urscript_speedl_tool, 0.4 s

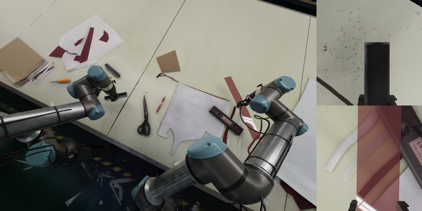R 566 812 264, 0 100 0, -97 0 -25, 52. L -296 842 337, 0 100 0, -23 0 97, 30. Camera 920, 0 95 31, 100 0 0

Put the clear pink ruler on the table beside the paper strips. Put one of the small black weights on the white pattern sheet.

speedl(in_tool([0.037, -0.095, 0.120, 0.00, 0.00, 0.01]), a=5) # right
rq_move(137) # right
speedl(in_tool([-0.274, -0.089, -0.001, 0.01, 0.00, 0.02]), a=5) # left
rq_move(233) # left
